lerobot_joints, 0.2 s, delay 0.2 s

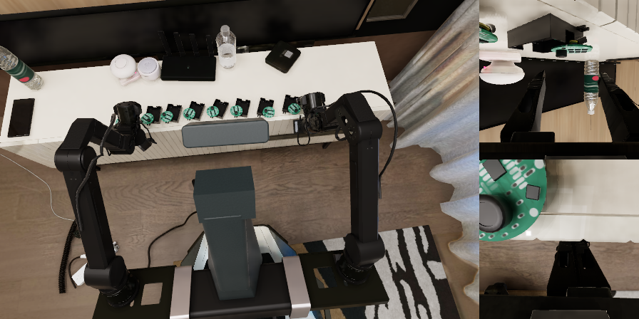R joints 6 118 -67 -11 -6 5, 447 -293 125, 41 1 -91, 1 -100 0, 0. L joints -7 113 -58 -38 39 150, 485 372 209, 61 53 -59, -66 75 0, 54. Camera 33 -22 1073, 30 -1 -95, -9 -100 -1
{"right_j1.pos": 6.2, "right_j2.pos": 118.5, "right_j3.pos": -66.5, "right_j4.pos": -10.8, "right_j5.pos": -6.1, "right_j6.pos": 4.7, "right_grip.pos": 0, "left_j1.pos": -7.3, "left_j2.pos": 113.4, "left_j3.pos": -58.3, "left_j4.pos": -38.1, "left_j5.pos": 39.1, "left_j6.pos": 150.0, "left_grip.pos": 56}

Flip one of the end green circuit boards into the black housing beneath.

{"right_j1.pos": 8.4, "right_j2.pos": 108.2, "right_j3.pos": -47.4, "right_j4.pos": -30.3, "right_j5.pos": -6.2, "right_j6.pos": 2.7, "right_grip.pos": 53, "left_j1.pos": -6.0, "left_j2.pos": 119.5, "left_j3.pos": -60.2, "left_j4.pos": -42.6, "left_j5.pos": 37.6, "left_j6.pos": 150.4, "left_grip.pos": 56}
